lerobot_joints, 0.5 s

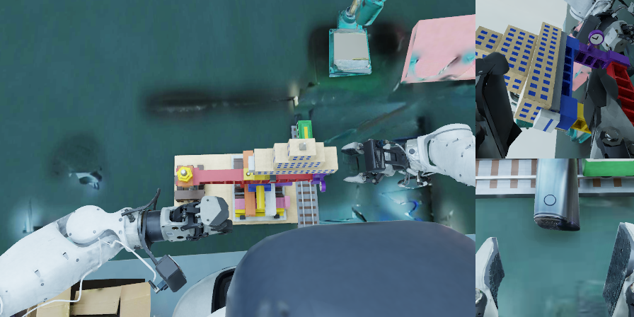R joints -3 -54 -69 -53 -40 -30 -63, 399 -232 56, 5 87 -50, 100 -5 0, 66. L joints 39 -24 -1 -109 103 24 48, 261 68 289, 1 -100 9, -37 -9 -93, 43. Camera 170 52 1050, 26 -2 -97, -7 -100 0
{"right_j1.pos": -3.3, "right_j2.pos": -54.4, "right_j3.pos": -69.1, "right_j4.pos": -52.9, "right_j5.pos": -40.5, "right_j6.pos": -29.7, "right_j7.pos": -63.4, "right_grip.pos": 55, "left_j1.pos": 39.2, "left_j2.pos": -23.5, "left_j3.pos": -1.4, "left_j4.pos": -108.6, "left_j5.pos": 103.3, "left_j6.pos": 24.0, "left_j7.pos": 48.2, "left_grip.pos": 35}

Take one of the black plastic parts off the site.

{"right_j1.pos": -5.5, "right_j2.pos": -56.6, "right_j3.pos": -67.6, "right_j4.pos": -52.2, "right_j5.pos": -38.3, "right_j6.pos": -28.9, "right_j7.pos": -61.1, "right_grip.pos": 56, "left_j1.pos": 39.2, "left_j2.pos": -23.5, "left_j3.pos": -1.4, "left_j4.pos": -108.6, "left_j5.pos": 103.3, "left_j6.pos": 24.0, "left_j7.pos": 48.2, "left_grip.pos": 36}
